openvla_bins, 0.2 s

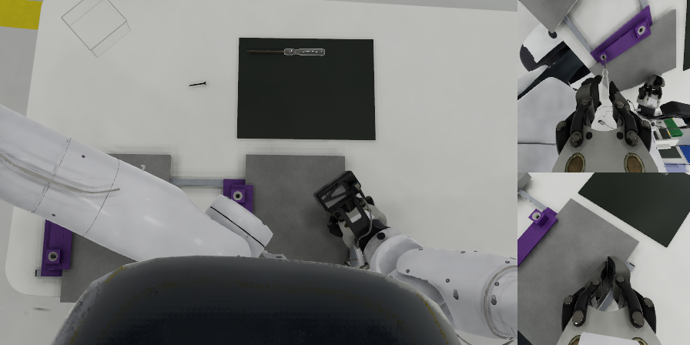R 132 44 1028, -42 -49 76, 82 -56 9, 0. L -38 127 880, 1 18 98, 58 -80 14, 12. Camera 1062, 0 -18 -98

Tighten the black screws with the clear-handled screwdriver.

128 128 128 128 128 128 0 128 128 129 128 128 128 11
